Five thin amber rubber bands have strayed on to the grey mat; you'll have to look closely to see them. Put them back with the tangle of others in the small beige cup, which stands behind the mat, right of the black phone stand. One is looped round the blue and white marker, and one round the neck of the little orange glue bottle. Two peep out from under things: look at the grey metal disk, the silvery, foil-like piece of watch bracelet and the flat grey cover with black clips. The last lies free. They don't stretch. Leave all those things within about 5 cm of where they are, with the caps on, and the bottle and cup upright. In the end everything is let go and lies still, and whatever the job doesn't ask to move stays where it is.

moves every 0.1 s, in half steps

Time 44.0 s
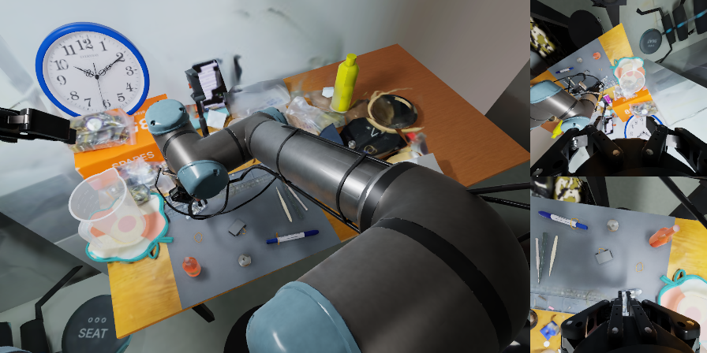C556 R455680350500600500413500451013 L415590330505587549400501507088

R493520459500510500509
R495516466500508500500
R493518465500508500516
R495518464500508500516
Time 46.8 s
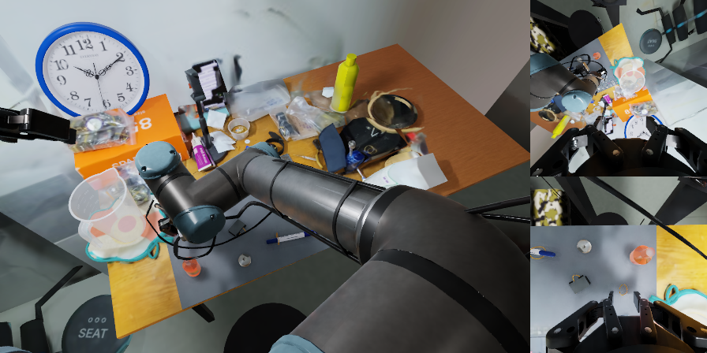C556 R451688332500600500407500464044 L415590330505587549400501507088

R501506490
R499506489
R499504492
R500504494
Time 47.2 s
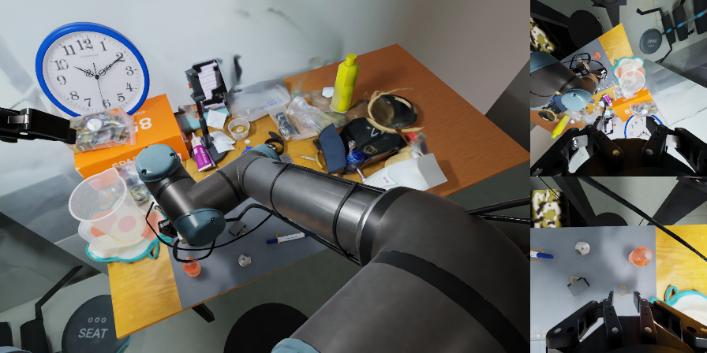C556 R451689331500600500406500465044 L415590330505587549400501507088

R500502494
R501502496
hold
hold
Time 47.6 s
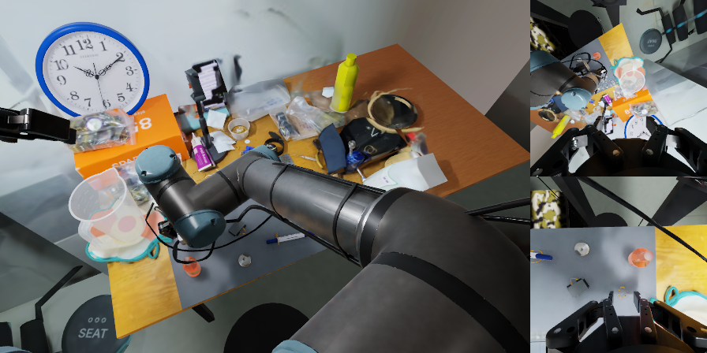C556 R451689331500600500406500465044 L415590330505587549400501507088

hold
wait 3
R499506502500500500492
R498512499500500500492
R498524499500500500489
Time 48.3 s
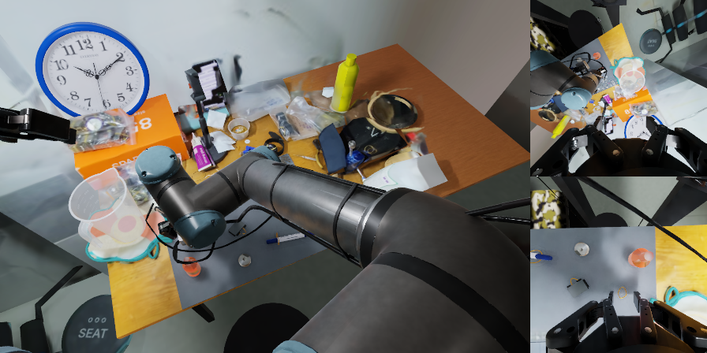C556 R451689331500600500406500466041 L415590330505587549400501507088

R498536499
R500538497498500499494
R500532500
R501526498
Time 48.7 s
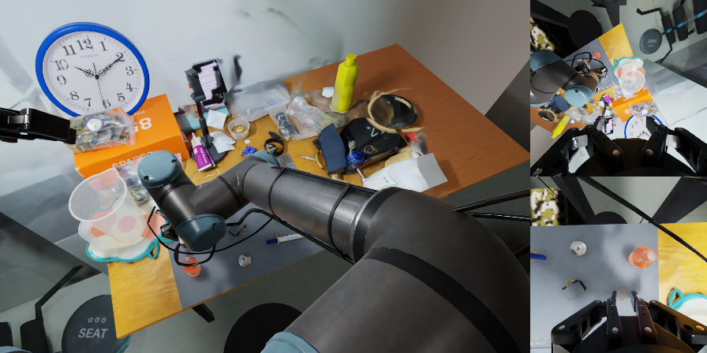C556 R451693330500600500406500465033 L415590330505587549400501507088

R500520500
R501514498
R500510500
R501506498
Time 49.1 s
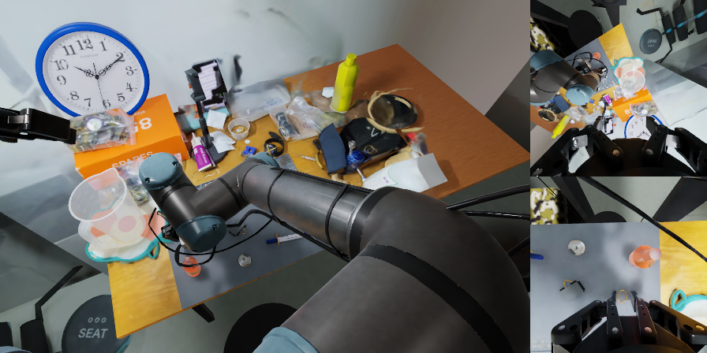C556 R451694330500600500406500465033 L415590330505587549400501507088

R500506500500500500478
R500504500500500500478
R500504500500500500478
hold
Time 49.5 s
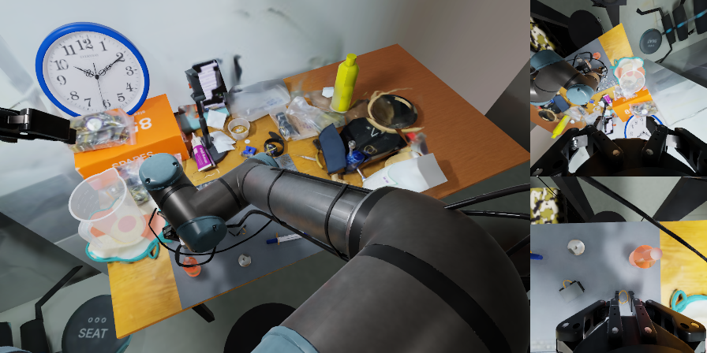C556 R451694330500600500406500465021 L415590330505587549400501507088

R501502498500500500489
R500502500500500500491
R500500500500500500491
R500500500500500500491
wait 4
R502480501
R502460501
R507434522
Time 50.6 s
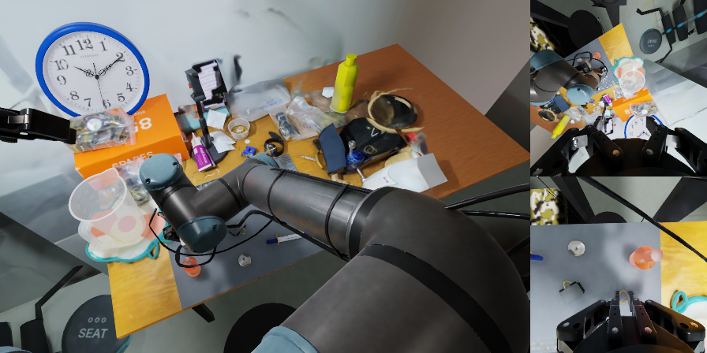C556 R451694330500600500406500466020 L415590330505587549400501507088

R510410546
R514408557
R515414561
R512436547
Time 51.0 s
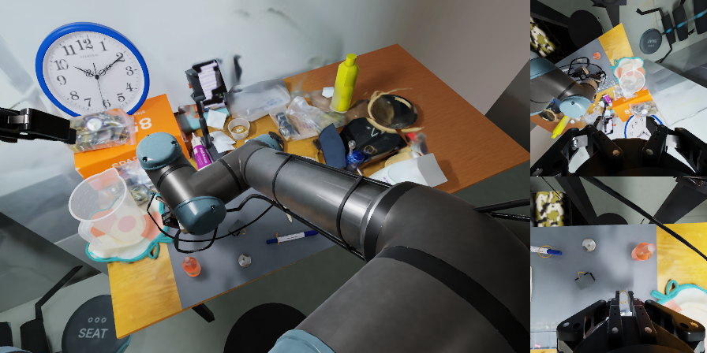C556 R453684336500600500406500466020 L415590330505587549400501507088

R508456533
R504472520
R502482513
R500488506
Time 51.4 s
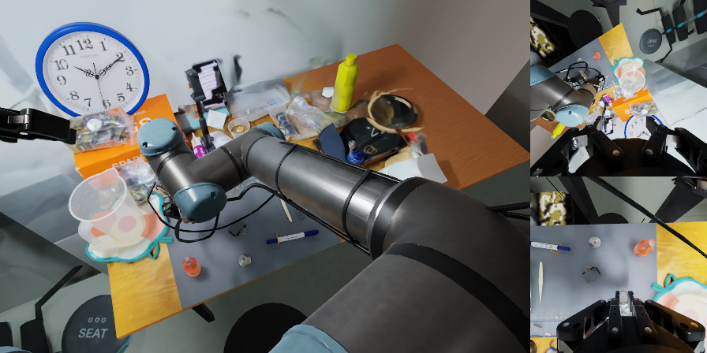C556 R454680339500600500406500466020 L415590330505587549400501507088

R500494503
hold
hold
R498504496
